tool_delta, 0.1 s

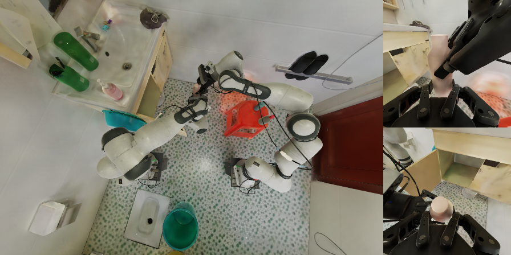R 8 808 473, -63 76 -12, -18 0 98, 53. L 9 865 469, -8 37 92, 100 2 8, 53. Camera 1550, -3 97 23, 100 3 0

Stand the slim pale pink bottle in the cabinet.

R500500500500500500460 L500500500500500500460
